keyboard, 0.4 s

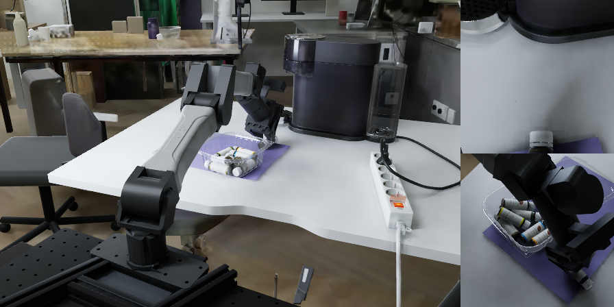R 107 479 1225, 44 69 58, 80 0 -60, 38. Camera 500, 0 39 92, 100 0 0

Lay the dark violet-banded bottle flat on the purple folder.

> a18 r55 s30 z36
